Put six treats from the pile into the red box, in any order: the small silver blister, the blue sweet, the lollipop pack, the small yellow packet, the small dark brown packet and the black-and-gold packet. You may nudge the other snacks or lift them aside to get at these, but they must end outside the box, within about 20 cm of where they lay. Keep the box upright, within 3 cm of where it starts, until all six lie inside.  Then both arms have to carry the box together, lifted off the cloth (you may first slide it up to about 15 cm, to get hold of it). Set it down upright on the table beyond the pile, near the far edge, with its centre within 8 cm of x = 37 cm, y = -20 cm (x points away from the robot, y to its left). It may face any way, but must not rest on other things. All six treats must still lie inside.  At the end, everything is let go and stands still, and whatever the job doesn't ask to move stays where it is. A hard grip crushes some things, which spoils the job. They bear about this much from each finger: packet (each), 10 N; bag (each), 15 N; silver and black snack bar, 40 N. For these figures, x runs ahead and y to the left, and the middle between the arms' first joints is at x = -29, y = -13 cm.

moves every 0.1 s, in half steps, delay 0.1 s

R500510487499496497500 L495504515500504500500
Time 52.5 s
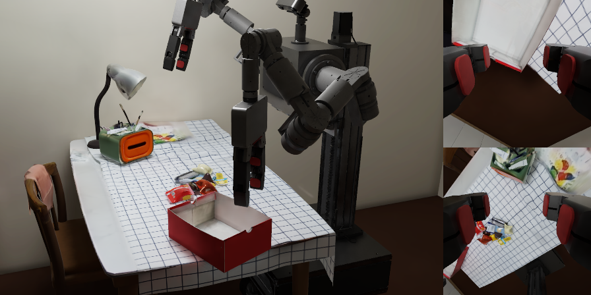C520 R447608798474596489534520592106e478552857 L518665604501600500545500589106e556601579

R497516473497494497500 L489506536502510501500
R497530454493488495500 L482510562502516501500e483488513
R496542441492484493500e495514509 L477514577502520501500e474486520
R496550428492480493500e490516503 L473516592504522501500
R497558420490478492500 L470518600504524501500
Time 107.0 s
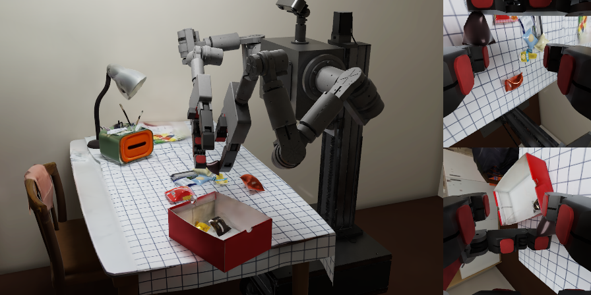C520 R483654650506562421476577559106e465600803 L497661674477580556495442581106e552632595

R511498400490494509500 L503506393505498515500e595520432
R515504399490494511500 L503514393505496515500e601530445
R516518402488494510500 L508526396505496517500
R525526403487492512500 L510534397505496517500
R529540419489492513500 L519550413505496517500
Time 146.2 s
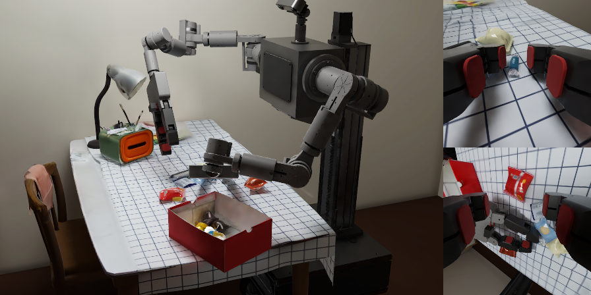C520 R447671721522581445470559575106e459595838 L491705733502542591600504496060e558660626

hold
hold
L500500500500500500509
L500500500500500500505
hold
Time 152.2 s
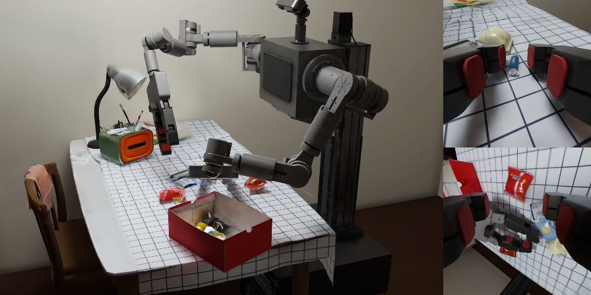C520 R447671721522581445470559575106e459595838 L491705733502542591600504496043e558660626

L500500500500500500512
hold
hold
L500500500500500500508
L500502500500500500506
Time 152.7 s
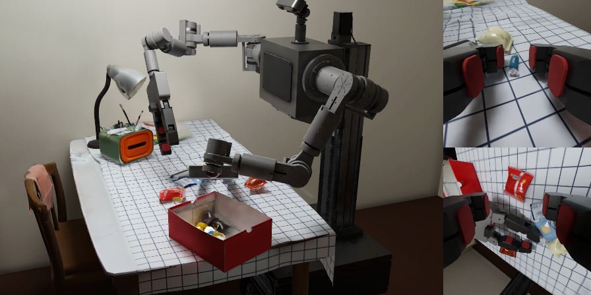C520 R447671721522581445470559575106e459595838 L491705733502542591600504496059e558660626

L500506500
L500506500500500500505
L500504500500500500509
L500502500500500500460
L500502500500500500460e502498490
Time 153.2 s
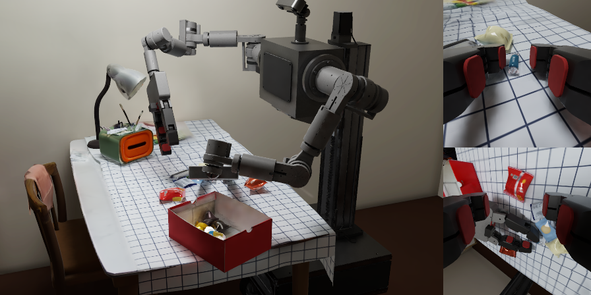C520 R447671721522581445470559575106e459595838 L491706733501542591600504496023e557660626

L500500500500500500490e502498490
L500500500500500500490
hold
hold
hold
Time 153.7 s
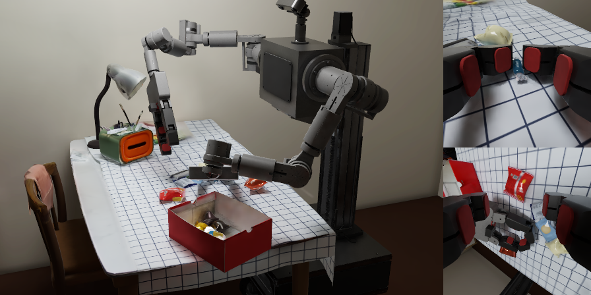C520 R447671721522581445470559575106e459595838 L491706733502542591600504496003e557659625

L500496500
L500494500
L502484501
L500474500
L500466500
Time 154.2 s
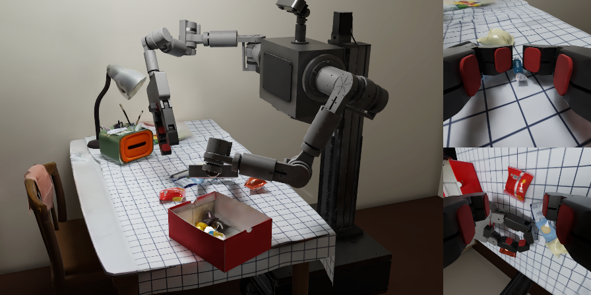C520 R447671721522581445470559575106e459595838 L490703733501542591600504497003e557659624

L500460500e497492480
L502464501e497492480
L503474499
L500486500
hold
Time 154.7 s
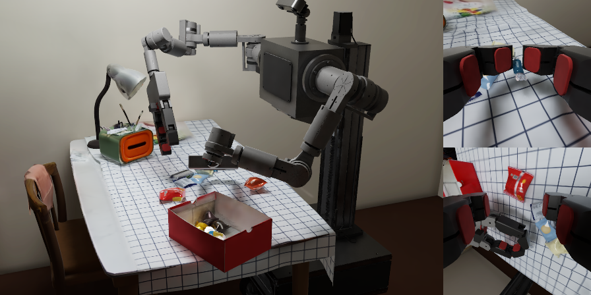C520 R447671721522581445470559575106e459595838 L490695733501542591600504497003e556658622

hold
hold
L501478496499498497498
L501456492497496497498
L500454453493492495498
L500458417489488494498
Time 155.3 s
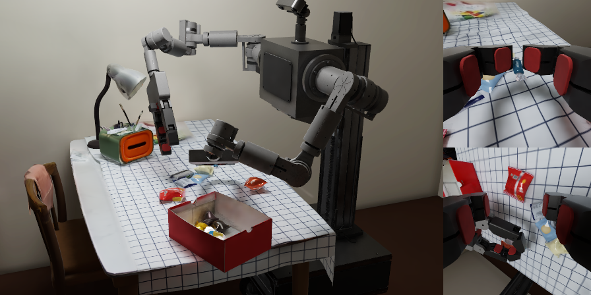C520 R447671721522581445470559575106e459595838 L491688729500544590600501500003e557656617

L501470398488484493498
L503474393488484493498
L502478390488484493498
L502478390489484494498
L502480390489484494498
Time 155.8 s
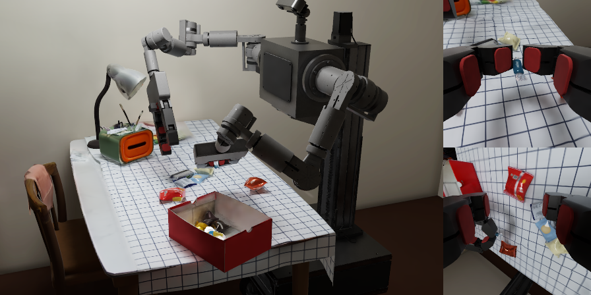C520 R447671721522581445470559575106e459595838 L491680700490554583599496515003e563652602

L502482390489484494498
L502482390489484494498
L502484390491482495498
L500486387491482495498
L500488389491482495498
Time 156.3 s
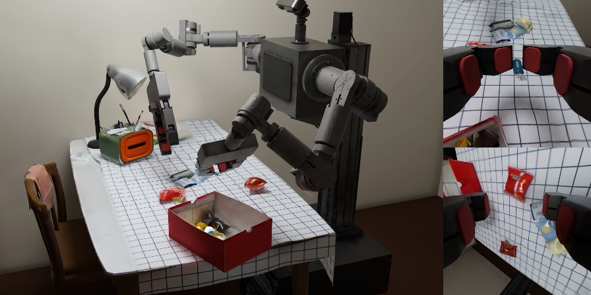C520 R447671721522581445470559575106e459595838 L491676670480562576595493531003e570644588

L498488389492482497498
L498490389492482497498
L498500389492480497498
L495510390492480497498
L492524393494482500498
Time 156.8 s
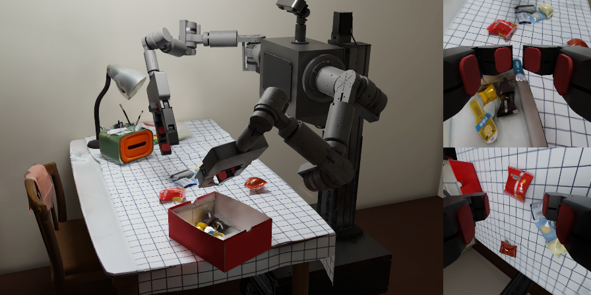C520 R447671721522581445470559575106e459595838 L490674640468568566587493548003e580639580

L491534395495484502498
L496556405494484504498
L499570415494484506498
L503576439495488507498
L507578462495490507498
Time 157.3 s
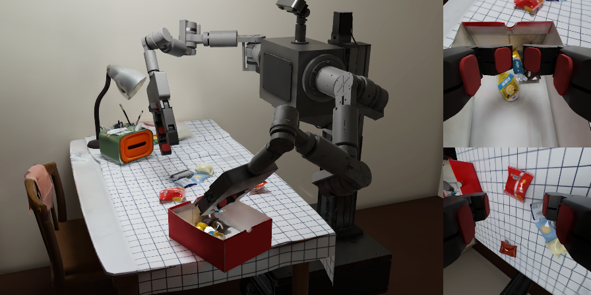C520 R447671721522581445470559575106e459595838 L489689616457570557580500560003e591642579

L505560485498494506498
L503542499
L501520503
L499504502
hold
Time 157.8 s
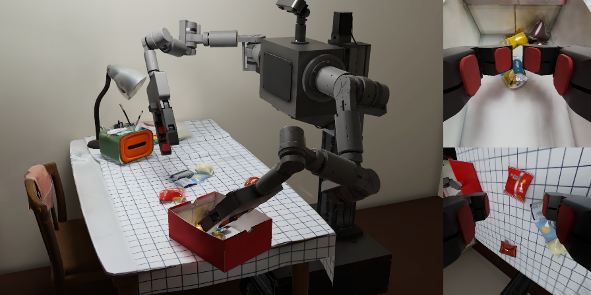C520 R447671721522581445470559575106e459595838 L490699615454569556579502562003e597648582

hold
L500500500500498500540
L500500500500498500540
L500500500500500500540
L500498500500500500540
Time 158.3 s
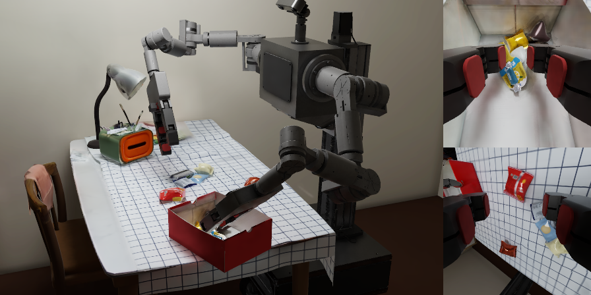C520 R447671721522581445470559575106e459595838 L490699615454569555578503562060e595647582

L495494507491500488540
L493488514484502479526
L488484515480502474511
L488486517479502471500
L485488518477502470500
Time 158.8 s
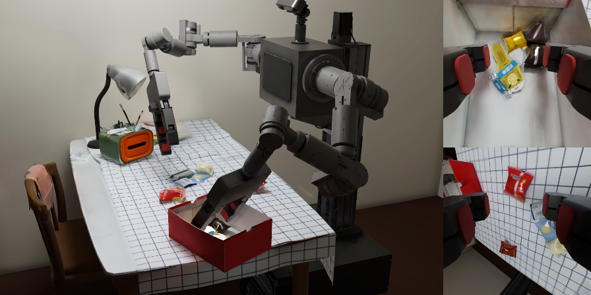C520 R447671721522581445470559575106e459595838 L488696618469583546579496562106e581637580

L484492522477504470500
L483494524479504471500
L483496524479502471500
L484496522480502474500
L486496521483502477500
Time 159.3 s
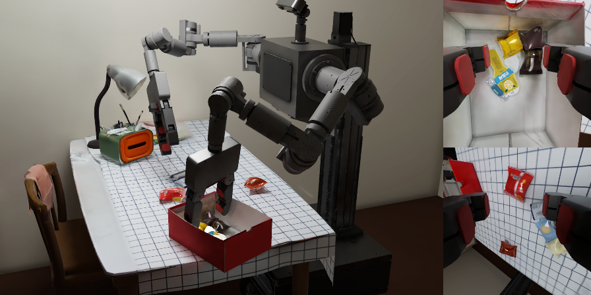C520 R447671721522581445470559575106e459595838 L484696625496596529577485561106e553622586

L492498510490502488500
L495496502
hold
hold
hold
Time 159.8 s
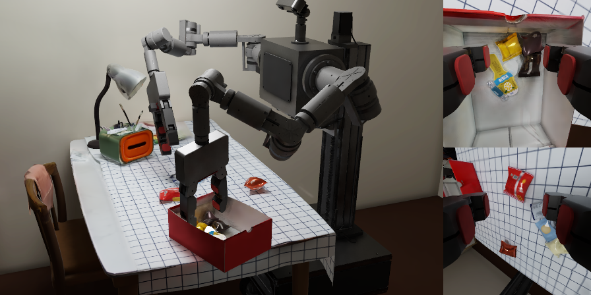C520 R447671721522581445470559575106e459595838 L483696626501597524577484561106e544616593

hold
L505500504
L509500510
L513500511
L514500509
L519500511500506500500
L522500514502512501500
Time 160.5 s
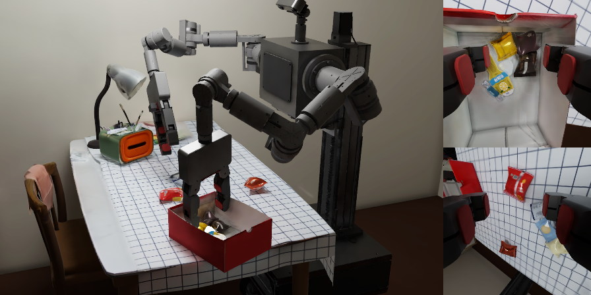C520 R447671721522581445470559575106e459595838 L486695629501597524578484560106e545618592

L525502518502514501500
L530502517500514500500e502520507
L536500519500518500500e501520509
L541500521501520498500
L548500521501522498500
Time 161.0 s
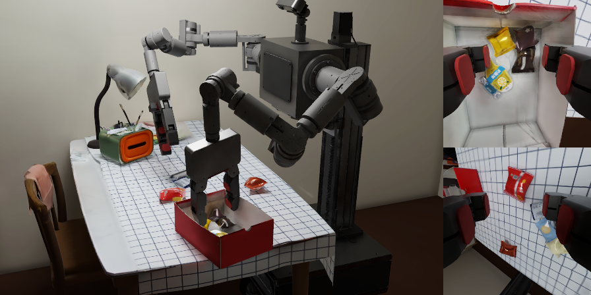C520 R447671721522581445470559575106e459595838 L495695633505597524586484548106e547622592

L548502520500522500500
R507502492501506496500 L544502520500520500500
R516506485503512492500 L539500514500518500500
R525510477503520486500 L534500512500516500500
R532514471504526482500 L531500509500514500500
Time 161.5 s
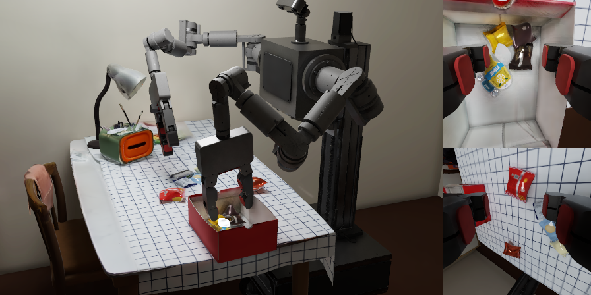C520 R449672718521580444481559578106e459595838 L505695638509597523594484531106e549624592

R536514466505528481500 L525500507500510500500
R536514464506530479500 L519500507500508500500
R537516462506530479500 L506494502e499484491
R537516462506530479500 L492488497e495474492
R538516465506530479500 L487470495
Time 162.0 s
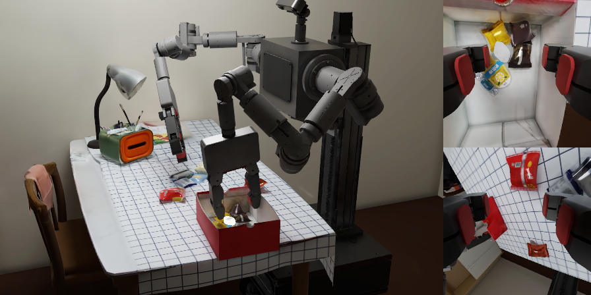C520 R459676709521579443515555582106e459597836 L509695639511597522595484525106e549623591

R536514464505530481500 L488454498
R536514464505530481500 L491436495
R536516464506530479500 L492424493499498502500
R537516462506528479500 L506428460498496510500
R539514463504528478500 L521436429496496516500
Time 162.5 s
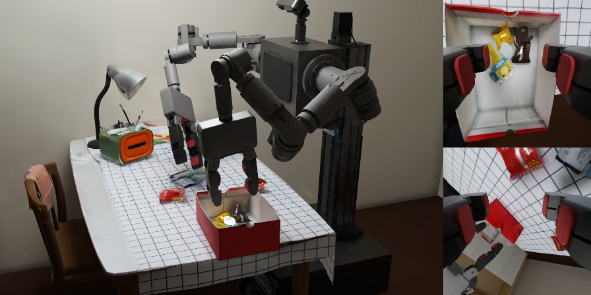C520 R469680699520578441548544575106e459598832 L507678636507597522596487526106e550613587

R539514463504530478500 L521454406496494518500
R537516462506530479500 L514468397498494518500e586476427
R537516462506528479500 L514478392498494518460e598480429
R539516463504528476500 L514484392497494520460
R540516461504528476500 L514490392495494519460
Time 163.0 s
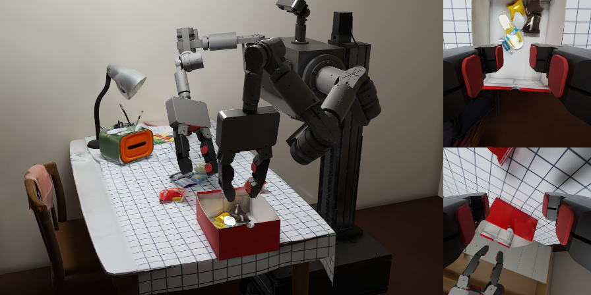C520 R479684689520576439576527559106e459600826 L512669608489598518595505531062e570609572

R538516460506528479500 L514496392496492518460
R538518459506528479500 L514504390498492518496
R539518457504528476500 L514512390500494519492e614516480
R539520457504526478500 L514526403498494518500e603528493
R535522457505524481500 L513536417498494516500
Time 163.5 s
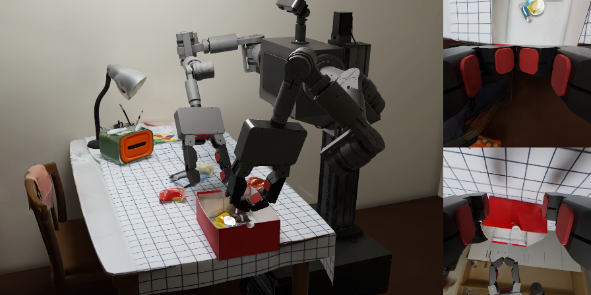C520 R490689678520575437592507538106e461604817 L515671579470594514590523537001e594614566

R525520460502514488500 L511538447498496512500
R516520463500506494500 L510538472497498509500
R509512480 L507520488
R504502495 L503508497
hold
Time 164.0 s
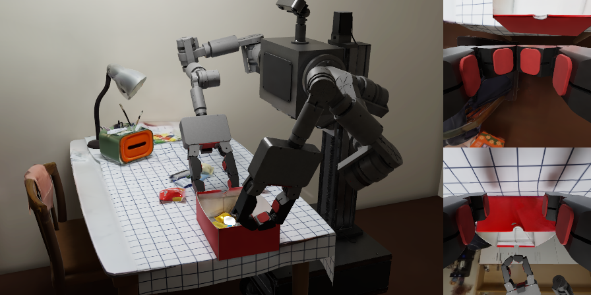C520 R494693671521575437595500531106e463607810 L518678571464592512588530537001e606624568

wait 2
R501502498 L497514503
R502504494 L495528507501502498500
R503506492500502500500 L495546513
R503508491 L492556516501502496500
R504508489 L492560516
